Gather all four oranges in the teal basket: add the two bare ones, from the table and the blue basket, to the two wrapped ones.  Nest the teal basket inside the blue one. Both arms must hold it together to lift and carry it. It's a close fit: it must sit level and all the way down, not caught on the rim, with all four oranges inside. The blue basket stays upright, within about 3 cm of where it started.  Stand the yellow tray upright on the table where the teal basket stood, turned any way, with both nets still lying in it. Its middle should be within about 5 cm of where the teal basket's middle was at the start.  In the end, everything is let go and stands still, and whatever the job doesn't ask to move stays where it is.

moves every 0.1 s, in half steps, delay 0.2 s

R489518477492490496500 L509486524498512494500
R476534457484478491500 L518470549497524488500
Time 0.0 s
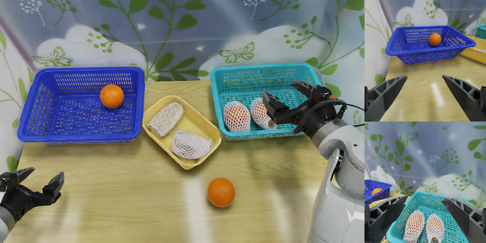C559 R564630349466524591594503535079e566658229 L414666309514558580599499484079e433651189

R486528467488484493500 L510472543500516494500
R486528465488486491500 L510480543498514496500
R476538453485478489500 L521484551496520492500
R484528465490484491500 L512484539498514496500
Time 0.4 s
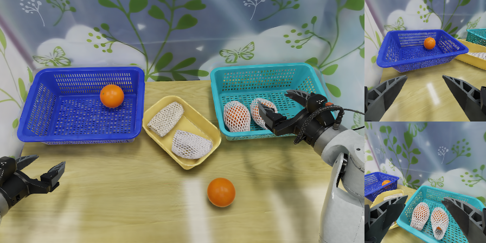C559 R559637340454536581587502548079e573655224 L418661318530559575595492469079e422651199

R486530465491484490500 L514490539496512496500
R474538451485478487500 L521490551496516496500
R484528465488484491500 L514492539498510498500
R482528465488484491500 L516498539496510500500
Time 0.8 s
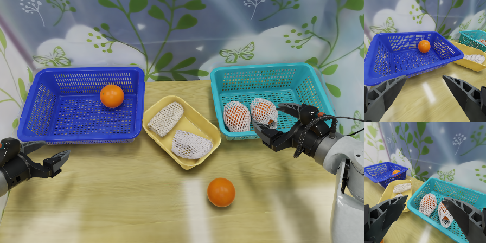C559 R555644332447546572581500559079e579652219 L421659327538559571591488460079e414650210

R474538453487478487500 L521500551494514500500
R482528465491484490500 L516498539496510500500
R484530463491484488500 L516502541496508500500
R476538451487478485500 L523506553494510502500
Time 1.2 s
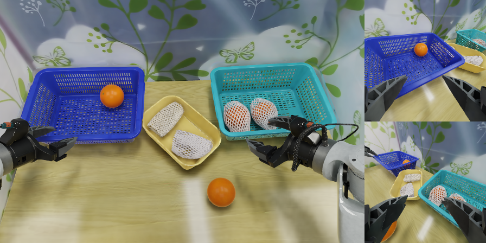C559 R552649326443554562574500567079e585648216 L424659334543561567588487455079e409648219

R482528465489484489500 L516502541496508504500
R484526465491484490500 L518506543496508506500e482480545
R476534453489476485500 L521514555494510508500
R482528463491482490500e538468492 L518508541496508506500
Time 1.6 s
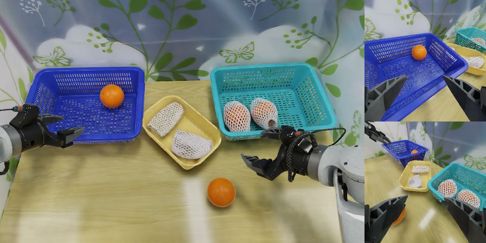C559 R548655318441563551565499576079e591644214 L427660344545564562586487450079e406645230

R484526465491484490500e538466494 L516510543496506506500
R482534455489480485500 L521518555493506510500
R482526461491482490500 L522512547496506508500
R484524463491482490500 L522512547494506508500
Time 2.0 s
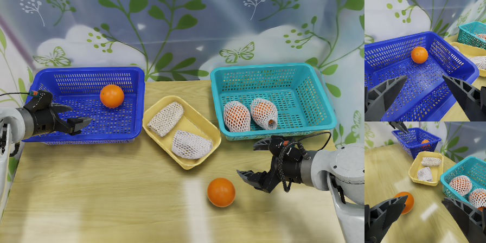C559 R544662309441572536552500585079e598638214 L432663355544570556584490446079e405640242

R484526461491480488500 L519518553493506512500
R484526463493482488500e534464510 L523516551493508512500
R486520469492486492500e530466510 L520514543493506510500
R489516473492488494500 L514510535496502508500
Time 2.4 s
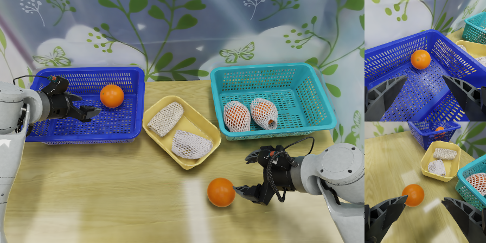C559 R541667302443578525542502591079e603633215 L436666365541575551582494443079e407636253

R493512480496490494500 L513510527498502506500
R495510484496492496500 L509508522498502506500
R495508486496494496500 L507508518498502506500
R495506490498494498500e514482509 L505504514
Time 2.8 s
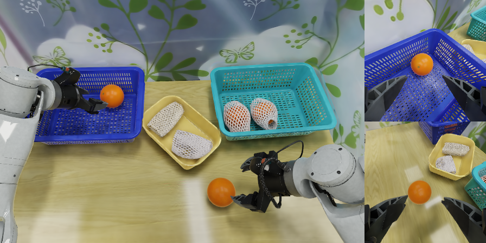C559 R540669298445581518536504593079e607629216 L438668370538578549581496442079e410633260

R494504494e514482507 L505506512498502502500
R498506492498496496500 L503504510498502504500
R498504492 L506504508
R496502494498496498500 L506504508
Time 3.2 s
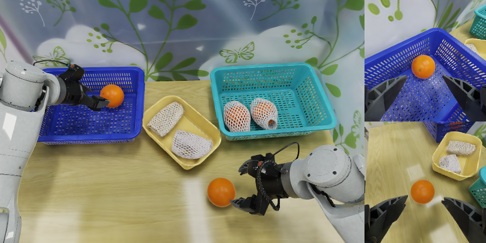C559 R539670297445582516534504594079e608626218 L439669372537580548581498441079e411632263

R496504494 L504504508498500502500
R498502496 L502502508
L502500504
hold
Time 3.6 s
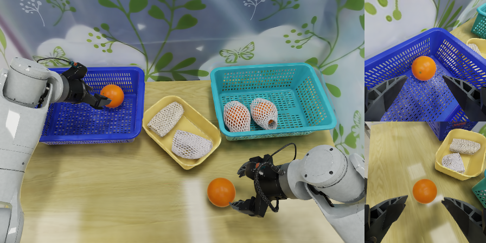C559 R539670296446583515532504595079e609626218 L439670374537580547581498441079e412631265

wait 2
R488528503496498502500 L509524512
R476554509494496502500 L517544525502502500500
R482542507496496502500 L513536517
R480532505 L509532516
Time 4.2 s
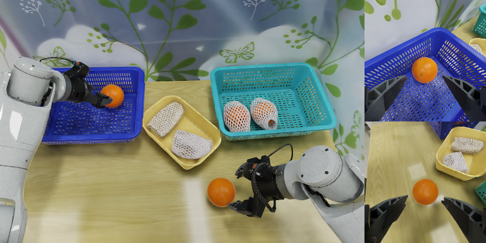C559 R536677297445583512531507595079e608627220 L441675377537580547580498440079e415631267

R474540507 L515536525
R476534503 L517534517
R484520503 L509522510
R492510502498500500480 L504512506500500500481
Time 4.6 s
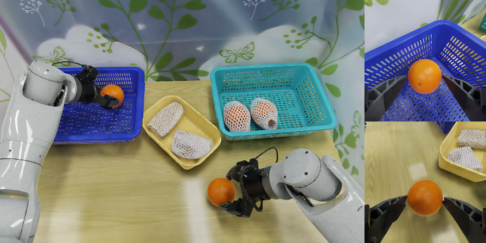C559 R532683298445582511530507595079e607630223 L444680380537580547580498440079e419631270

R496504502500500500480 L502508500500500500481
R500504502500500500483 L500508498498500502483
R500504500500500500484 L500506498498500502484
R498474504500500500484 L502462498498500500484
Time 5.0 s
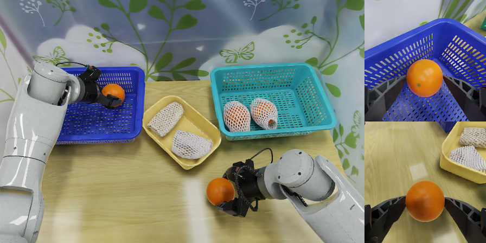C559 R531684298444582511530507595077e606631224 L444681381537580548580499440077e420630271

R496442508 L504416500
R491422524 L509382514
R488422533 L515376521
R491450524 L509426514
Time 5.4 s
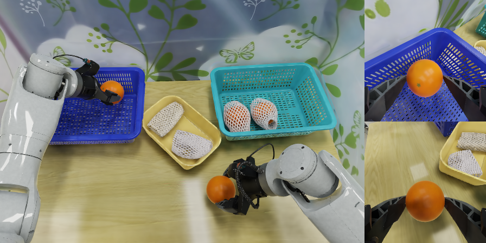C559 R530674300445583510531509595077e607630228 L446666381537581546580497441077e419627273

R493480510 L499470510
R496496500 L498496500
R498496500 L500494502
L500494502
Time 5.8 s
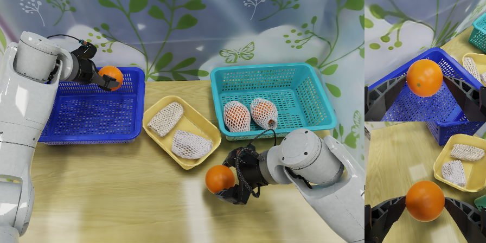C559 R529670302445583511530507595077e608629232 L446660382537580547580498440077e418623275

L500494502
L500494502
L500496502
hold
hold
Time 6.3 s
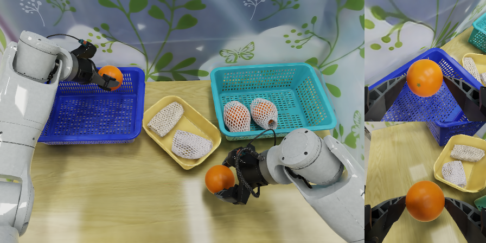C559 R529669302445582511530507595077e608629234 L446660383537580547580498440077e418622275

hold
R503486520490500501490 L523486485494510500490
R504474540482500505490 L546474468488518499490
R509470557484502503490 L550468469486520499490
R509470553484504503490 L551472473488520499490
R511468553482504505490e507460566 L555476477488520501490
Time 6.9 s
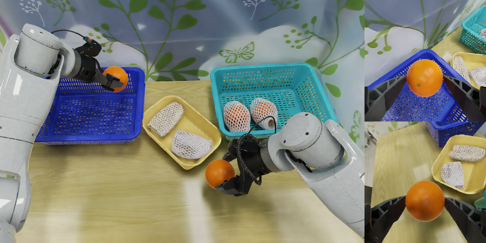C559 R530665308442581501529520593077e608626244 L455655377544583535572491431077e418618278

R513470553482504505490e507454566 L565478473488522501490
R516484539490504499490 L539486486494512500490
R512482533490506501490 L539490490494510500490
R516480537484506503490 L555490483492516500490
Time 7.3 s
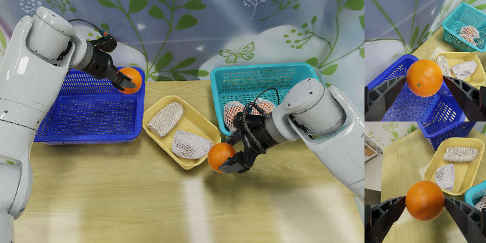C559 R532660316439579493531532590077e608620255 L465651373547585524563486424077e421612282

R520476549484508503490e496464548 L573482482492522500490e525460523
R512482535490506501490e500464534 L545490490494512500490e511464517
R520484535492506500490 L540494494498510504490
R520484539488508503490 L557496491496512502490
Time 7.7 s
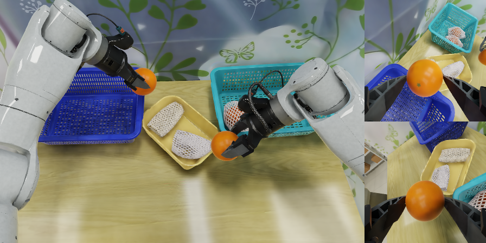C559 R534656322438577488533540585077e606616261 L476648370550585515554482418077e425608285

R524482547488510503490 L577490488496516498490
R514486533492508502490e497472524 L548494492496510498490
R516488533494510502490e499468520 L546498494498508498490e525478511
R528490537492512502490 L560500497500508498490e533476512
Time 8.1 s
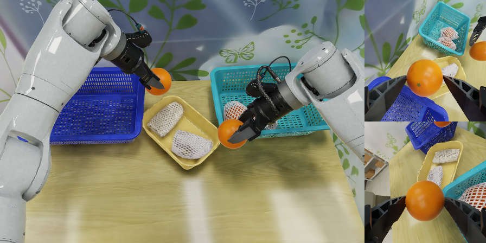C559 R538652330435574485537548579077e605612267 L489647368552585508546480414077e432603289

R532488546490514501490 L570502496500512502490
R518492531494508502490 L548500496498508500490
R520494533496510500490 L548502500500504498490
R528496539494516500490 L560506503502502496490
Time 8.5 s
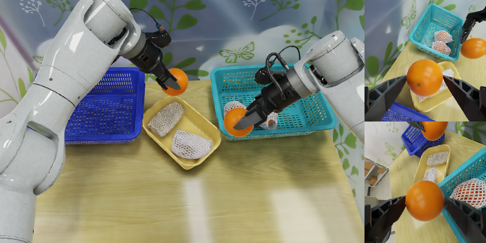C559 R543651336433573486542552574077e604608271 L500646367553585505541480411077e439600290

R534494546494518500490 L578504498502506494490
R522494531496512502490 L552504499
R524500533498512500490 L548506502504500496490
R532504542500518498490e495480512 L560510509508498496490
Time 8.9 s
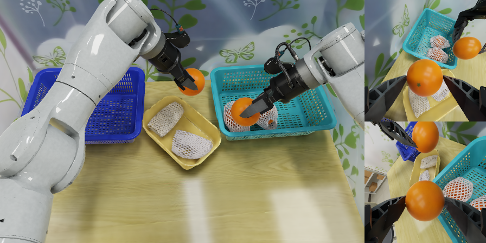C559 R548650344432572490549555568077e603604274 L512647367555583505538481409077e447600291

R538504548500522498490e495478512 L578512502506500494490
R530502532498514496490 L554508499504500494490
R530508536500516496490 L548514502506494494490
R536514548502522494490 L560520509510490495490
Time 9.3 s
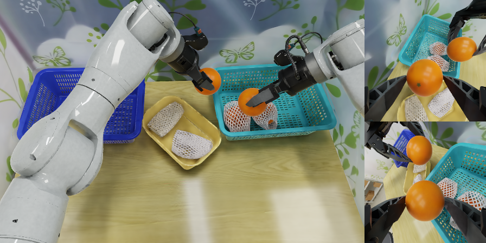C559 R555651353432574499558554561076e602602276 L524649370557581512540486409077e454603290

R541516550504526494490 L576520502510494493490
R540520548504526492490e498494504 L570522506512492493490
R541526550505526490490e496494506 L564526509514488493490
R540522540503522488490 L554524503510490493490
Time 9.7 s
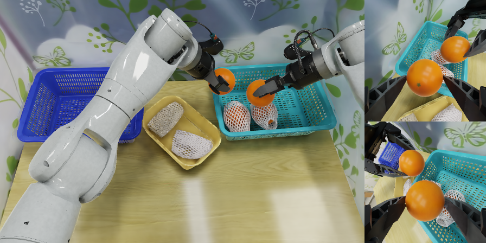C559 R563654363437577514571548551076e601602277 L536653373558578526546495412077e459609288

R534524540505522490490 L552524503510490495490
R536532546507524488490 L550530511514484495490e523534483
R530532534503520490490 L544526502512488495490e519528485
R524534531503518490490 L536534502512490499490
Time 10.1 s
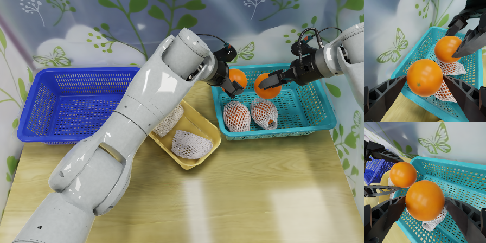C559 R572659372448581527583539540076e599603278 L546658376557572539555501417077e465616285

R530542540505522486490 L540536508516486499490
R526540531503520488490 L536536502512486499490
R519542523503514490490 L526536501508488498490
R517544521503512490490 L518536505508490498490
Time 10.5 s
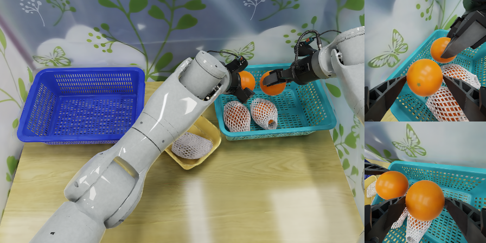C559 R577666379459584536590531530076e597607279 L552664378554567551562509422077e469620281

R513542517500512492490 L516534501506492500490
R509534514500510494490 L512528499506492500490
R507524510500506496490e494496506 L512518499504494500490
R504522504e498492506 L508518498e504496500
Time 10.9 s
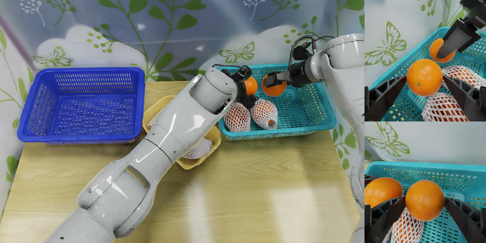C559 R580674383468586540594525522076e594609281 L555670379550564559568514428077e473622279

R510520503500502496490 L506514500e500494504
R508518502 L500514502504500502490
R500516500498502498490 L500512500
R502514500 L502512496
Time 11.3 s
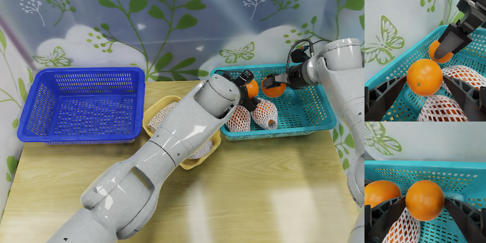C559 R581677384470586541595524521076e593609282 L555673380549563560569514429077e475622278

R500514500 L502510498
R504514500 L504510498502498500490
R504514500500502498490 L504508498
R502510500500502498514e504492500 L506508496500500500514
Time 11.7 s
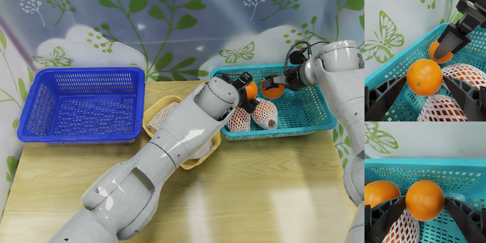C559 R581679384470586541595523520076e593609282 L555674380549563561569515429077e475623278

R498506500e504488502 L504504498
R508502498
R506500500 Le496494506
R504504498 L502504496e496494506
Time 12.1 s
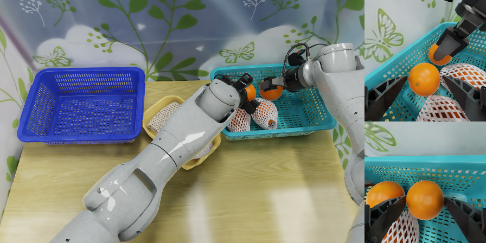C559 R581680385470586541595523520079e593609282 L556675380549562561569515430079e475623278

R504504498 L494504502
R502504498
R502504498
R502504498
